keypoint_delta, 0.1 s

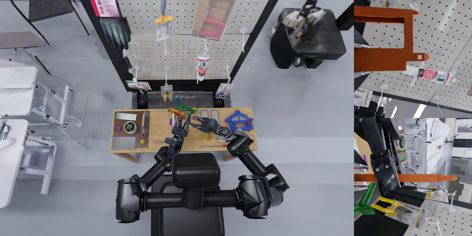R 89 1075 343, -85 30 42, 40 -15 91, 25. L 46 1041 361, 29 -39 87, 86 -29 -42, 30. Camera 1354, 0 95 32, 100 0 0

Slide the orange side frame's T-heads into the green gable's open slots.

R496501503501500503496501495 L500500500476508511528490486
